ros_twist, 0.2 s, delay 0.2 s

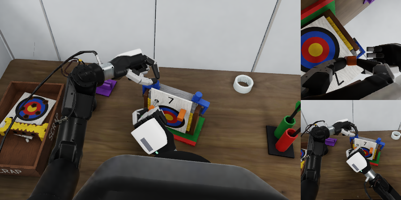R 466 39 144, 97 4 -26, 13 78 61, 16, tips -5 125 180, -4 159 176, -14 122 115, -33 124 111, -52 128 109. L 553 20 195, -34 -86 -38, 93 -37 0, 4, tips 9 133 173, 7 154 171, 17 123 114, 36 124 110, 55 128 108. Camera -3 21 815, 61 2 -79, 4 -100 0

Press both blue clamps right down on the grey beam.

right_twist: {linear: {x: 0.023, y: -0.013, z: -0.003}, angular: {x: 0.00, y: 0.00, z: 0.00}}
right_gripper: {position: 0.000}
right_thumb: {thumb_x: 0.000, thumb_y: 0.000, thumb_z: 0.000}
right_index: {index_x: 0.000, index_y: 0.000, index_z: 0.000}
right_middle: {middle_x: 0.000, middle_y: 0.000, middle_z: 0.000}
right_ring: {ring_x: 0.000, ring_y: 0.000, ring_z: 0.000}
right_little: {little_x: 0.000, little_y: 0.000, little_z: 0.000}
left_twist: {linear: {x: -0.001, y: -0.006, z: 0.011}, angular: {x: -0.03, y: -0.03, z: -0.04}}
left_gripper: {position: 0.002}
left_thumb: {thumb_x: 0.000, thumb_y: 0.000, thumb_z: 0.000}
left_index: {index_x: 0.000, index_y: 0.000, index_z: 0.000}
left_middle: {middle_x: 0.000, middle_y: 0.000, middle_z: 0.000}
left_ring: {ring_x: 0.000, ring_y: 0.000, ring_z: 0.000}
left_little: {little_x: 0.000, little_y: 0.000, little_z: 0.000}
